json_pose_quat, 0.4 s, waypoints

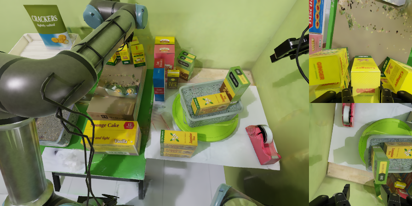R 462 -313 424, 38 11 -92, -24 97 2, 57. L 781 267 213, 14 2 -99, -14 99 0, 42. Camera 73 37 771, 53 6 -85, 5 -100 -4
{"right": {"position": [0.462, -0.313, 0.424], "rotation": [0.199, -0.118, 0.972, 0.032], "gripper": 0.057}, "left": {"position": [0.781, 0.267, 0.213], "rotation": [0.069, -0.072, 0.995, 0.007], "gripper": 0.042}}

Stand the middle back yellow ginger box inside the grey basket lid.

{"right": {"position": [0.463, -0.313, 0.424], "rotation": [0.200, -0.118, 0.972, 0.032]}, "left": {"position": [0.782, 0.267, 0.251], "rotation": [0.070, -0.070, 0.995, 0.009]}}
